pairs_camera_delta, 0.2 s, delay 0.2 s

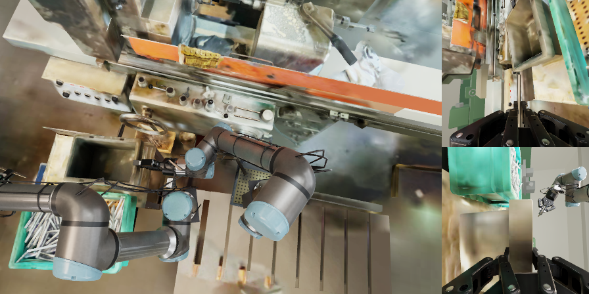R -351 72 1116, -99 -7 10, -8 -27 -96, 43. L -774 97 965, 27 -63 73, -18 71 68, 9. Camera 1288, 7 -25 -97

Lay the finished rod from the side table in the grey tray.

R: position x=-2 y=+8 z=+33 rotation rx=+0.9 ry=-7.5 rz=+2.0 grip=-41 | L: position x=+0 y=+0 z=+0 grip=-9
